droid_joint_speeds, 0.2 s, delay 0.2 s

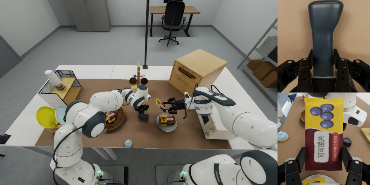R joints 15 -21 -15 -150 73 116 -123, 415 -172 209, 11 91 -40, 99 -13 0, 66. L joints -28 24 -14 -109 7 132 -48, 491 5 12, -1 3 -100, 8 -100 -3, 42. Camera -81 17 964, 65 1 -76, 1 -100 -1

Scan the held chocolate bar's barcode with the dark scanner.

[0.00, 0.00, 0.00, 0.00, 0.00, 0.00, 0.00, 0.70, 0.19, -0.11, -0.11, 0.02, -0.58, 0.06, 0.45, 0.98]
